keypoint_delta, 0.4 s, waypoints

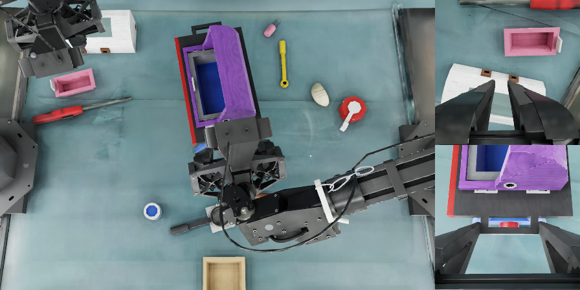R 24 651 172, -13 70 70, 98 0 19, 60. L -267 641 358, -1 100 1, -96 -1 -26, 12. Camera 783, 0 97 26, 100 0 0

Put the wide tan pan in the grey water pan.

R494502483536500506455501493 L500500500495499498504499501
